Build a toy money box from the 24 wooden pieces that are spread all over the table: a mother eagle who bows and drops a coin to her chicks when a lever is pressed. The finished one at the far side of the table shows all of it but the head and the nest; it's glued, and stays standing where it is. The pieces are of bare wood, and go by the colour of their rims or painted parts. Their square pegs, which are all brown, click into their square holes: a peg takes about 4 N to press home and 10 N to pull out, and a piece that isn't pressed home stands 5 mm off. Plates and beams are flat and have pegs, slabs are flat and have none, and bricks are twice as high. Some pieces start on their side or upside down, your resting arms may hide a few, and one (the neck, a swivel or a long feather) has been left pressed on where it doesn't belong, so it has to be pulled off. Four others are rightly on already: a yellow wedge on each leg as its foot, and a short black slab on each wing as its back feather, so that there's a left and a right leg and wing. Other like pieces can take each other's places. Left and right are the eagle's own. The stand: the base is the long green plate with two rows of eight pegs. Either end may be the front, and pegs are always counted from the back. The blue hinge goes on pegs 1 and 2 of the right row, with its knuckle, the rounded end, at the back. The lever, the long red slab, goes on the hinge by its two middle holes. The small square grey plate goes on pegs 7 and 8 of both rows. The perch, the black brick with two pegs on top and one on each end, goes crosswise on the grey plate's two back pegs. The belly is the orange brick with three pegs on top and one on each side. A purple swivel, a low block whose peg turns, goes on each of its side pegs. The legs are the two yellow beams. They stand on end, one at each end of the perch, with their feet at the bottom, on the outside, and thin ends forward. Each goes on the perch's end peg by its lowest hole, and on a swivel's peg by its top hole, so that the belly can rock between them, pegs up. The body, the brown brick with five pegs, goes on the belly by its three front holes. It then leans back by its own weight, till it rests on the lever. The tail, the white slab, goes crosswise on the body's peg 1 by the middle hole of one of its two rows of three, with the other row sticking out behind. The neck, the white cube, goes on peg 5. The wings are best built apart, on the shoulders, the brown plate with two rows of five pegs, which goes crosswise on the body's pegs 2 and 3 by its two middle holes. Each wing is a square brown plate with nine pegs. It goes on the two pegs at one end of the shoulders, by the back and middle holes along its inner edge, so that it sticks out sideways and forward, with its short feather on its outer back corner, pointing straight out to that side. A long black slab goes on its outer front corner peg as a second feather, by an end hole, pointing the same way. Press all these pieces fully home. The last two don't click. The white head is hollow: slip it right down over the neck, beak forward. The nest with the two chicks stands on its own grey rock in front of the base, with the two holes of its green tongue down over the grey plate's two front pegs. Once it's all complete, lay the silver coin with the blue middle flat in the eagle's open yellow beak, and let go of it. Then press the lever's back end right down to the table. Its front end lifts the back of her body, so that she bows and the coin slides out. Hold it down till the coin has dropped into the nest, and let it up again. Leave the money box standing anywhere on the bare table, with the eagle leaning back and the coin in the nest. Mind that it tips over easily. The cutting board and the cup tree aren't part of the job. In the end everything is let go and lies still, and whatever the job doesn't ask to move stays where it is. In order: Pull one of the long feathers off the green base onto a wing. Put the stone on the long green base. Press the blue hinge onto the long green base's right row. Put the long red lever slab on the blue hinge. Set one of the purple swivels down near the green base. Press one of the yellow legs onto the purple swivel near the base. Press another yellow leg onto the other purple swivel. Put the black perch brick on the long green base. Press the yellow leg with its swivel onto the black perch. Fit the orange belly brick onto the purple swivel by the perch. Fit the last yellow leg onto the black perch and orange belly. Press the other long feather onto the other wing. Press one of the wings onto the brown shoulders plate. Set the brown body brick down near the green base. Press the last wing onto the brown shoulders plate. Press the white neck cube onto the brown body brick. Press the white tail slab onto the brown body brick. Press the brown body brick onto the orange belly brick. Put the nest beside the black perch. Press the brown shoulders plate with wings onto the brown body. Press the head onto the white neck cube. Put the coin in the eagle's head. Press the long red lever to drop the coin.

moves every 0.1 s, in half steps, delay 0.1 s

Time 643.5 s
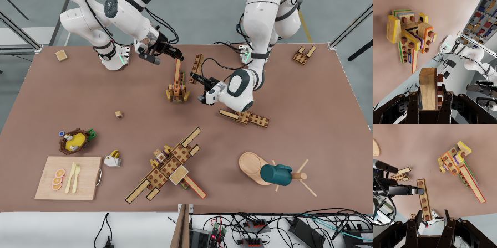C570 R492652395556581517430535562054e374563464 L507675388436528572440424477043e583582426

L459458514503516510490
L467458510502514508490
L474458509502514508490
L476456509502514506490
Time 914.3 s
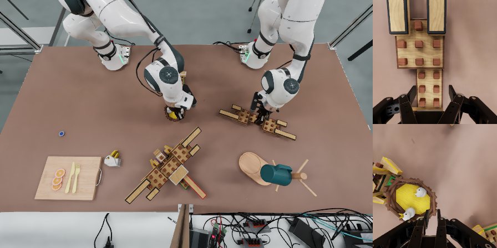C570 R487701336502600499544499410022e409588417 L612729342501600500537500593073e607575418

L499502486
L499500486
L497500486
L499500488
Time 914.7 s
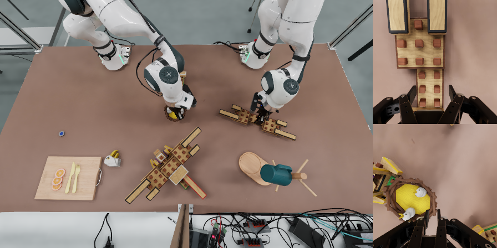C570 R487701336502600499544499410022e409588417 L612730342501600500537500593073e606575417

L498502494
hold
L498502502
L498500504
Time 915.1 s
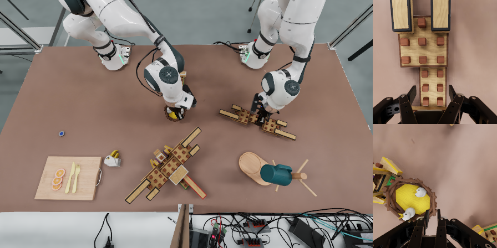C570 R487701336502600499544498410022e409588417 L612730340500600499538501593073e607576416

L498500504
hold
hold
L500498502500500500494
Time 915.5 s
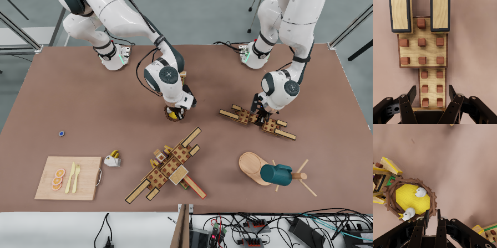C570 R487701336502600499544498410022e409588417 L612730340500600500538500593073e607576416

L500498500500500500494
L500498500500500500494
hold
hold
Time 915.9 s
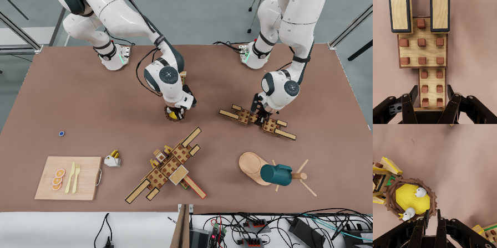C570 R487701336502600499544498410022e409588417 L612730340500600500538500593067e607576416

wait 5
L500498502500500500494
L500498502500500500494
L500498502500500500494
hold
hold
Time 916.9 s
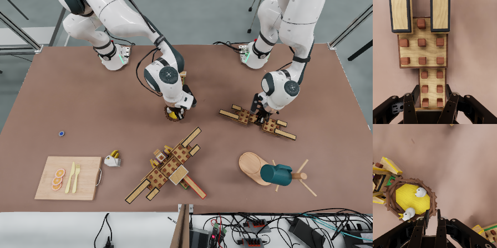C570 R487701336502600499544498410022e409588417 L612730340500600500538500593061e607576416

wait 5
L498498502500500500494
L498498502500500500494
L500498502500500500495
hold
hold
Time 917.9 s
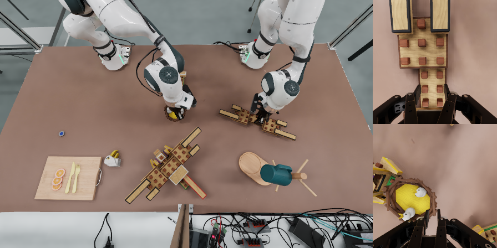C570 R487701336502600499544498410022e409588417 L612730340500600500538500592055e606576416

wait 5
L500500502500500500494
L500500502500500500494
L500500502500500500494
hold
hold
